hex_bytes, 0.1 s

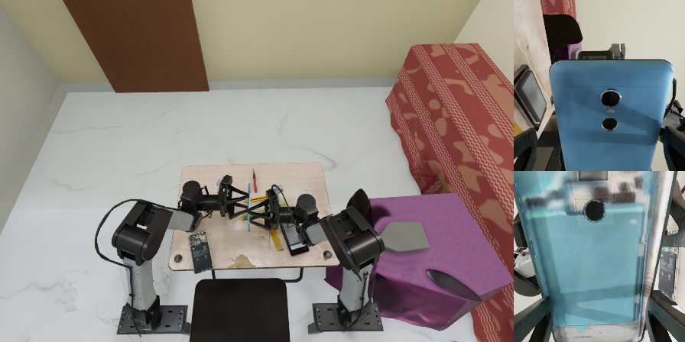R -28 823 370, -100 0 -1, 0 100 0, 72. L -50 829 422, 100 1 1, 1 -100 1, 95. Camera 983, -1 83 55, 100 1 0

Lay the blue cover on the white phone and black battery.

80080080080080080060F800800800800800800055
